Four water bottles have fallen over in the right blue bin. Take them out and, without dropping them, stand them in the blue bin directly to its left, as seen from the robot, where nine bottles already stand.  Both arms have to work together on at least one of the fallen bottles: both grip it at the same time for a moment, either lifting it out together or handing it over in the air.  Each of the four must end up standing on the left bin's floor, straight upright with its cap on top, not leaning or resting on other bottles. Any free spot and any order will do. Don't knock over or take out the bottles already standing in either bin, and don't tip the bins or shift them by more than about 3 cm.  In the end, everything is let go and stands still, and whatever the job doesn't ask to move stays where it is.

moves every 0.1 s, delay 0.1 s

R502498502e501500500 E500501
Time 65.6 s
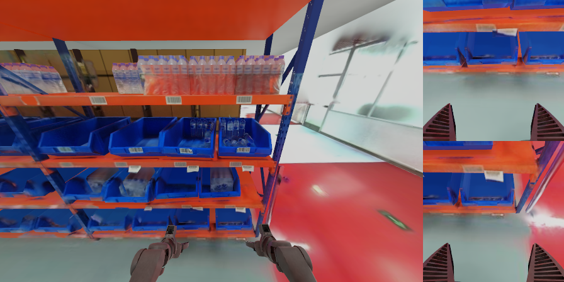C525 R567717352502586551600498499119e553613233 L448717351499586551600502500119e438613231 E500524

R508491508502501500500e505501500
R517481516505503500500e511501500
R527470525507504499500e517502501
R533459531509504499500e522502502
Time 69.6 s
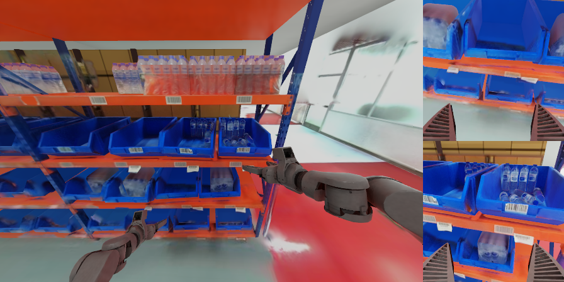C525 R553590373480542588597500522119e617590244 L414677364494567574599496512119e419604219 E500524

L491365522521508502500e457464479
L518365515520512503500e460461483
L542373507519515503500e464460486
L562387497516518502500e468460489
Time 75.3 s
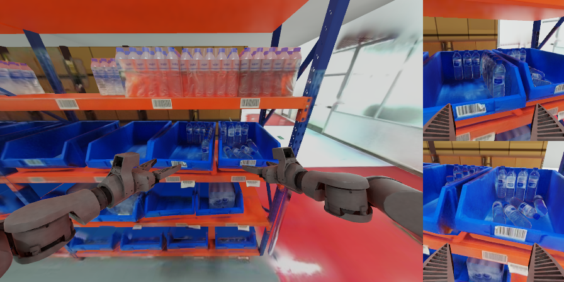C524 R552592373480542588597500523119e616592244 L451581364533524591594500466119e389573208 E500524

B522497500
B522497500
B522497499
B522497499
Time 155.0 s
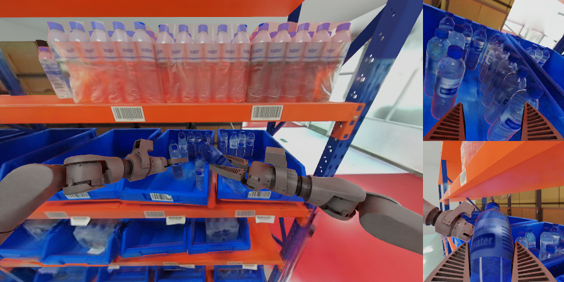C524 R501564345411499545545504589067e626574236 L459586376544544579588459474089e381569240 E500524

L527483446495506482500e498481452
L526478448496506483500e499476454
L525477450495506485500e500472457
L524476454495506486500e500468463
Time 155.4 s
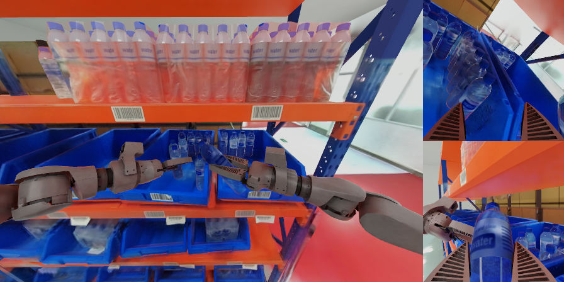C524 R501564345411499545545504589067e626574236 L470574356560533572572438468089e381561222 E500524

L523476458496506488500e501467467
L522478462495505489500e502467472
L520480467495504490500e502468477
L517483473496504492500e502471482
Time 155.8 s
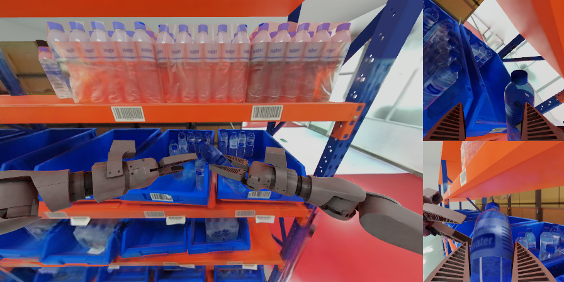C524 R501564345411499545545504589067e626574236 L479562341571525566558426466089e381549210 E500524

L514487478497503494500e502476487
L511491484497502496500e502482491
L506495490498502497500e501488495
L502498496e500494498
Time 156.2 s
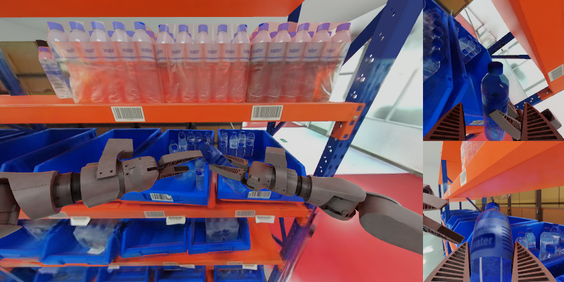C524 R501564345411499545545504589067e626574236 L485556333575521562550420466089e382541205 E500524

hold
hold
hold
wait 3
R496496496 L501499500500500500516
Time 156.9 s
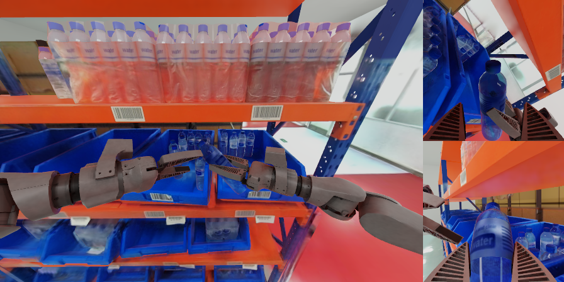C524 R501564345411499545545504589067e626574236 L485556333576521561549420466089e382539205 E500524

R493493493 L502498501500500501516
R490492491 L503497502500500501509
R490493492e496507499 L504497502
R493495493e495509499 L503497501
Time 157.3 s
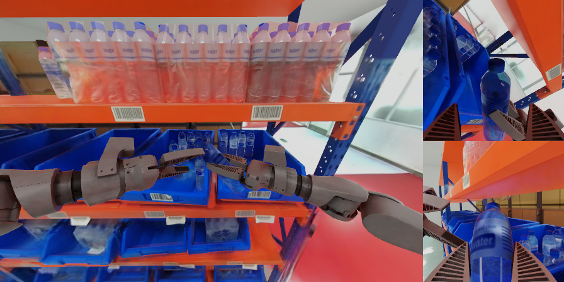C524 R498561342411499545545504589067e626574236 L486555333576522561550420466104e381539206 E500524

R494493495 L502497501
R493493495 L502497501
R492493494 L503497501
R493494494 L503497502
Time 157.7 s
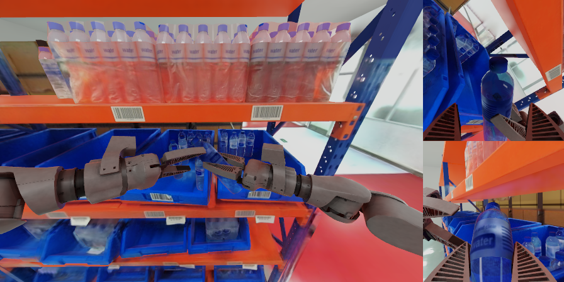C524 R496558340411499545545505589066e625576236 L487555334576522561550420466104e381538208 E500524

R494495494 L503496501
R494495495e497505501 L502497500
R496497496e497506501 L502497500
R494494495 L505495503
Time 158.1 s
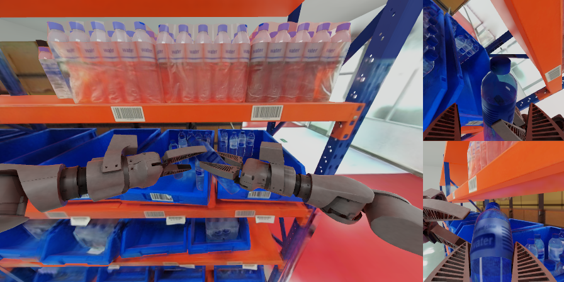C524 R494556338410499545545504589066e625576237 L487554335576522561550420466104e380538209 E500524

R492493493 L509491506501500500500
R490491492 L511490507
R490492492 L512490506
R492493493 L510491504
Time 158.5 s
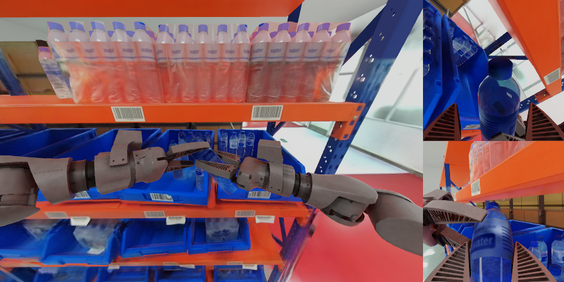C524 R491553336411499545545505589066e625576238 L490552337576521562550420466104e379536213 E500524

R496497496 L506495501501500501460
L502498500501500501460
L501499499500500500460
L500499499500500500460
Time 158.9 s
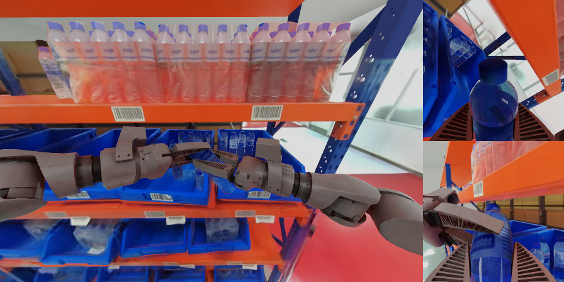C524 R489552334411499545545505589066e625576239 L492550338576522562551421466063e378535216 E500524

L501498499500500500460
L501498499500501500460
L501499499500501500460
hold
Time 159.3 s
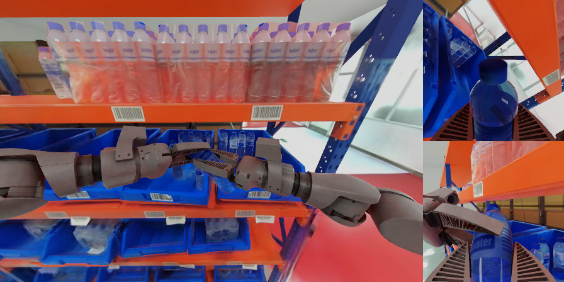C524 R489552334411499545545504589065e625576239 L492550338576522562551421466061e378535216 E500524

hold
hold
hold
R500500499500500500540
R500500499500500500540
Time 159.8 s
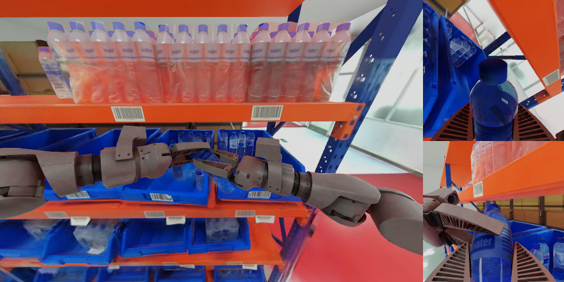C524 R489552334411499545545504589067e625576239 L492550338576522562551421465061e378535216 E500524

R500500499500500500536
R500500500500500500510
hold
hold
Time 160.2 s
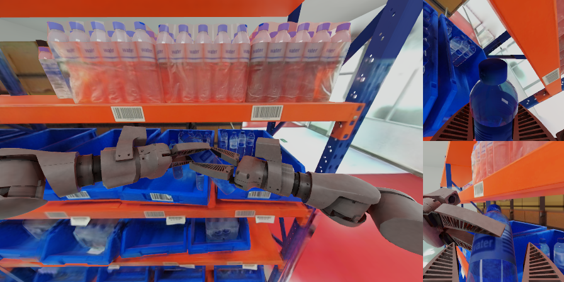C524 R489552334411499545545504589104e625576239 L492551338576522561551421465061e378535216 E500524

hold
hold
R501498499
R502497499
R501498499
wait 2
